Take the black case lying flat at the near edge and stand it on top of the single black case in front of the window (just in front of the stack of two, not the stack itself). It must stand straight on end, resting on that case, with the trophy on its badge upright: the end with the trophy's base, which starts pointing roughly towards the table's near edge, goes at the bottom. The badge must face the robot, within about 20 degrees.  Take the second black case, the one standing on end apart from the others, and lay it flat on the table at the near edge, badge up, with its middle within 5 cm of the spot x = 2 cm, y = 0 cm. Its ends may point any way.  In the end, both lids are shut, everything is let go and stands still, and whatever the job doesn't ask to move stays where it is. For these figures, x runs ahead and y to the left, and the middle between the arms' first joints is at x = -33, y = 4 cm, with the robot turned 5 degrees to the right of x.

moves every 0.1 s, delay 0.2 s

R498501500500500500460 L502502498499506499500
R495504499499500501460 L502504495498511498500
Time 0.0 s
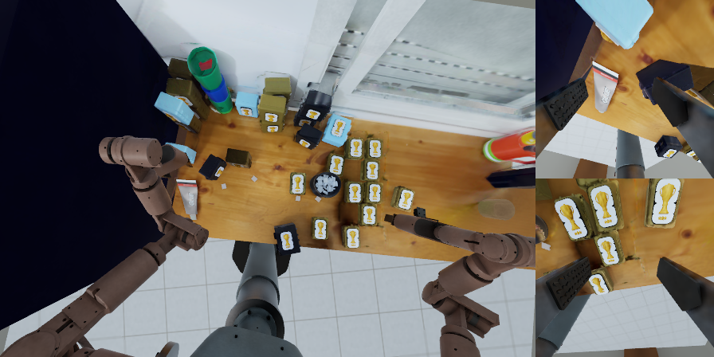C586 R621693225502600503596499472082e628660174 L419695273501600500590499544082e429662226

R492505499499501502485 L505507492497517496500
R490506499e505499497 L506509490496523495500
R488507499499500502500e507498496 L506510488496526495500
R489507497498500503500 L507511486496528494500
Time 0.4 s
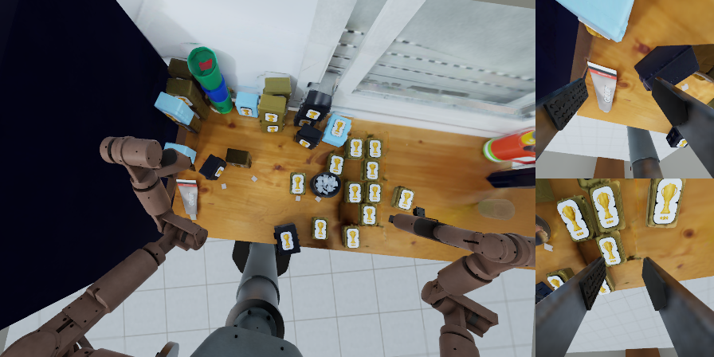C586 R619694226501600504595501470043e627660174 L422697271506600496598495519082e427664226

R486507498498501503500 L508512484496529492500
R485508498498502503500 L508512484496528491500
R480509498498502504500e499502498 L512515481496527489500
R476511498498502505500e499502498 L516519479496527488500
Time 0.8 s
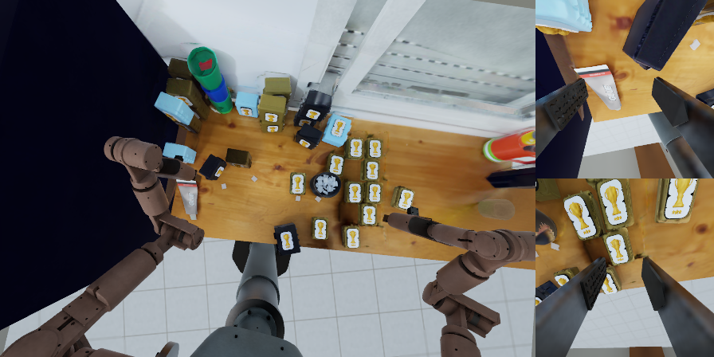C586 R615695226498600503595503469043e628660174 L426701265513598487597485480082e424666224

R465514496496504506500 L530525473494516485500
R452517494495508508500 L543528469491505483500e502517476
R442517491493509509500 L551517468488497487500e512511479
R439515488492511509500e469514501 L552505469486492492500
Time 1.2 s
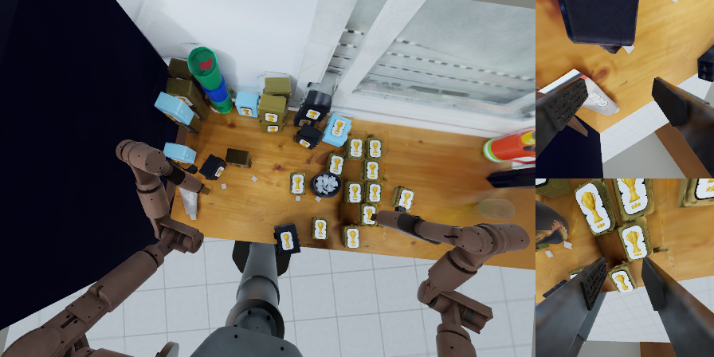C586 R603699226489599500592510461042e623662174 L438710256527593475581464454082e423670219

R437513485491513508500e469514499 L554501464486495490500
R438513482491513507500 L554501458486499487500
R446512484491512505500 L547504460493506481500e500514474
R455511485491511504500 L541507464500512474500e484522472
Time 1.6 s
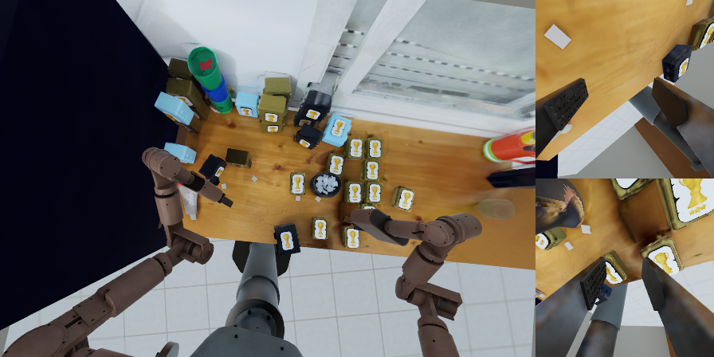C586 R575705221475596492578515440042e608669175 L463713239546578458575441471082e431674209

R463509487492510503500e481507496 L529509467505512473500
R469509487493509502500e488505495 L524509470507510473500
R475509489493508501500 L522509473510508474500e475521466
R477509490493509500500 L520508474512506474500e469521464
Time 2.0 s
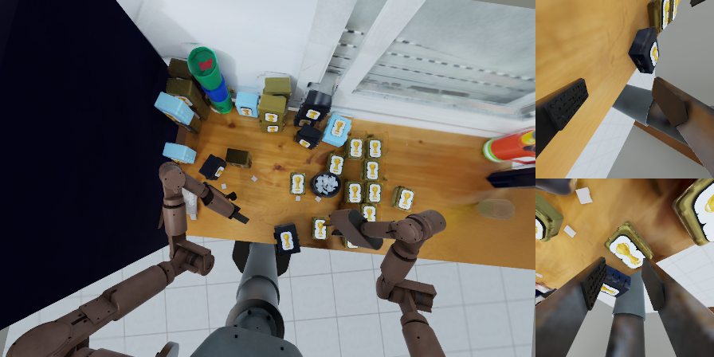C586 R560708216469594486566511426042e597673174 L479715225566558452538419454082e428680196

R479509490493509500500 L516509473514505475500
R480509490493509500500e492504494 L515509474515503476500
R481510490493510499500e494504494 L515509475517501478500e473512459
R484511490493510499500 L514509476518500480500e470510459
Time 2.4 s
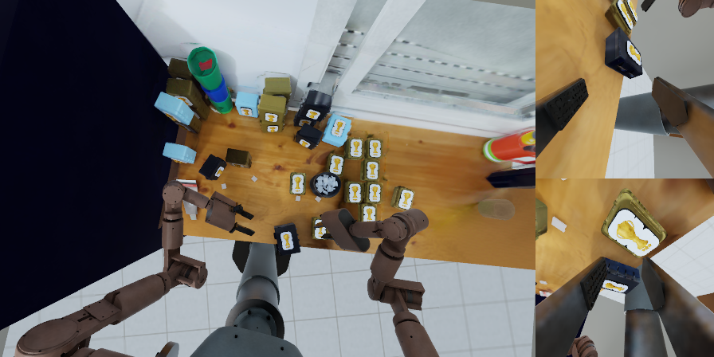C586 R553711213467593482555504417042e592675172 L488717217580541457505423437082e421686183

R485512491493511499500 L512510475520500482500
R486513491493511498500 L512509476521498484500
R488513491493511498500 L511508478519497487500e480501460
R490512492493511498500e495504493 L510507480518497489500e475500465
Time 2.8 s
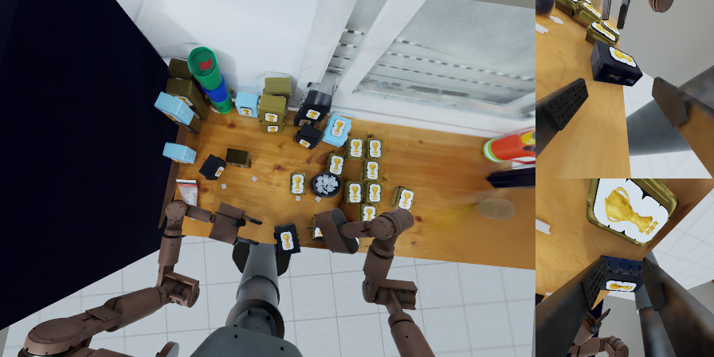C586 R547715210465591479540494409042e588676170 L494721208591527467485449415082e413690167

R491511493494509498500e498503495 L505507482516497493500
R493510493495506498500 L504505485512497495500
R495507494496505499500 L503504489509498496500e481499484
R495506495497504500500 L502503492506498497500e475500490
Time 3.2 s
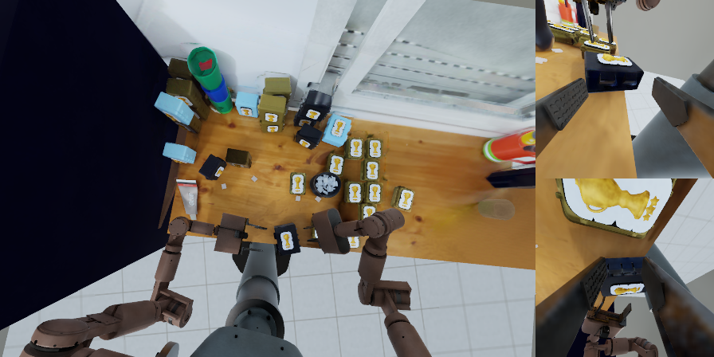C586 R544719208464590476525485404042e586678168 L499723202595520478483477404082e407689153

R497504496 L499503494503499499500
R498502497 L498502496
R498501498 L498501498
R498502498 L498501499
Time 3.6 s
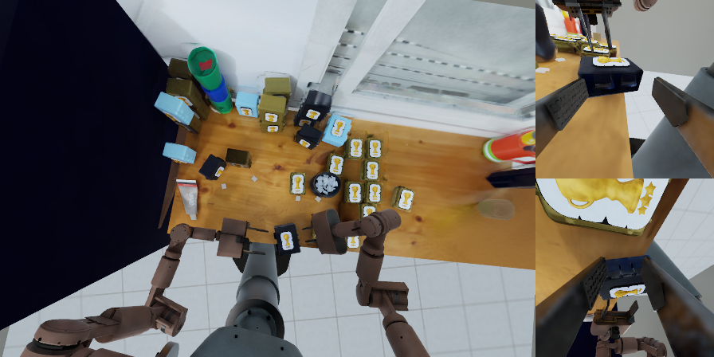C586 R543721207464590475520482404042e585679167 L500723199597518483485486402082e403689149

R498502497 L498501499
R499501498
hold
hold
R498510498 L503507499
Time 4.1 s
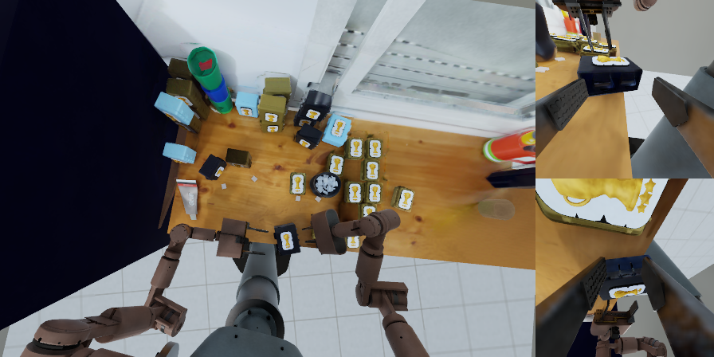C586 R542721207464590475520481404042e584679166 L500723199597518482485486402082e402689149

R497521496 L508513498
R494523494 L511514499e492503510
R492521494 L512512501e489503512
R490512495500501500500 L511509502
R489504496500503500500 L512503504
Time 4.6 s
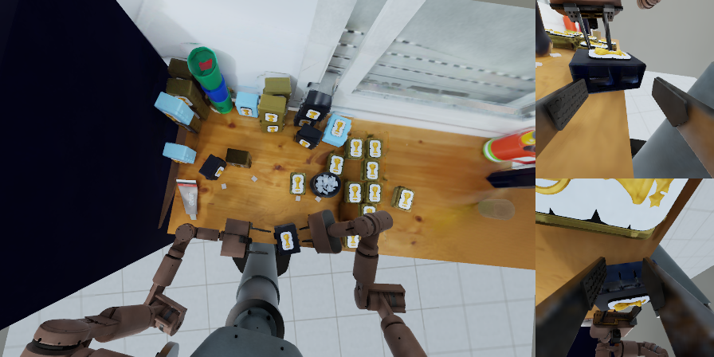C586 R540729206463590475520481404042e583681163 L503728199597518483485485402082e401689151

R492501500500508500500 L509500512501501502500
R496501504500512500500 L506499518e491504523
R496501506500516500500 L506499522501501503500e488504526
R496500506500518500500 L504501523501501505500
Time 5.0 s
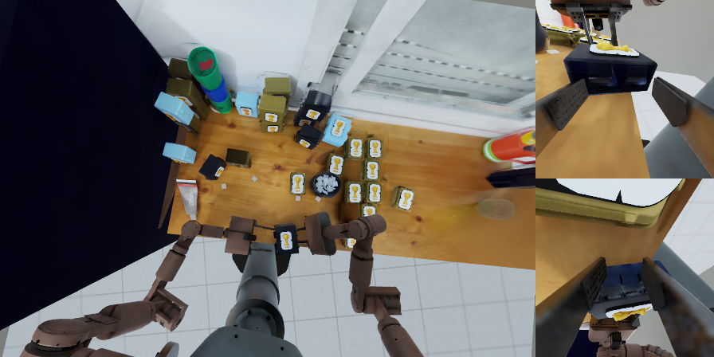C586 R537731205462590478512481403042e581682159 L508730202596519482484485402082e402690156

R496500504500515500500 L505500519502500504500
R496500502500511501500 L505500513
R497500501500505501500e503502494 L503500507e493501513
R497500500e507501499 L502499503e490501510
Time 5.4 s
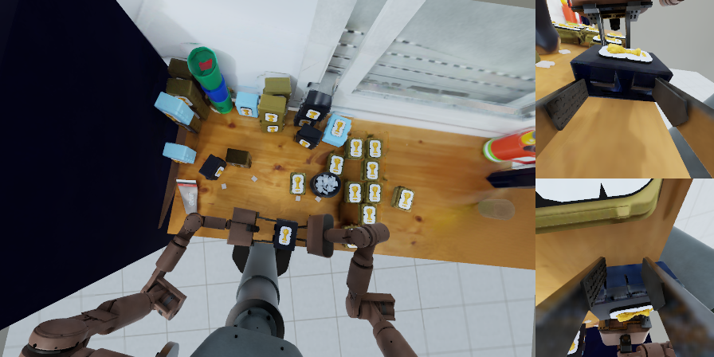C586 R536732207459590487488481403042e578684154 L509730210595525481485486402082e400691164

R497499500500501500500 L502500501
R496499500 L502500501
R496499500
R497499500
